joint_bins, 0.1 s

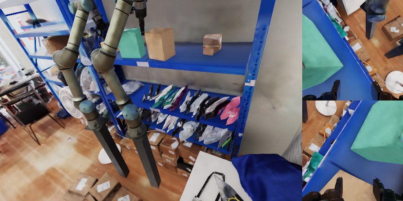R joints 46 -97 45 -40 -68 24, 377 -251 218, 28 25 -93, 87 34 36, 48. L joints 68 -84 36 -46 -105 -69, 419 108 191, -6 -25 -97, -73 67 -13, 49. Camera -687 -790 470, 70 40 -59, 36 -91 -19

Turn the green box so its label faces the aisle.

129 130 126 129 128 130 140 129 129 127 129 127 127 139
